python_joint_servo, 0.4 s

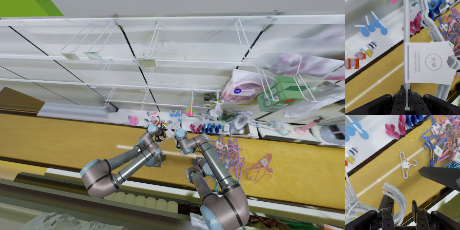R joints 119 -107 129 -106 -87 -114, 199 1 843, -13 0 -99, -60 -79 8, 37. L joints 50 -124 145 -118 -96 -183, 265 189 819, 2 -16 -99, -60 -79 11, 6. Camera 81 2 1898, 37 10 -92, 11 -99 -6
right.servo_j([2.073, -1.869, 2.255, -1.843, -1.523, -1.982])
right.gripper.move(0.037)
left.servo_j([0.872, -2.170, 2.536, -2.065, -1.681, -3.195])
left.gripper.move(0.006)

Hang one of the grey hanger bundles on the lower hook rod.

right.servo_j([2.078, -1.864, 2.255, -1.847, -1.528, -1.977])
right.gripper.move(0.000)
left.gripper.move(0.000)
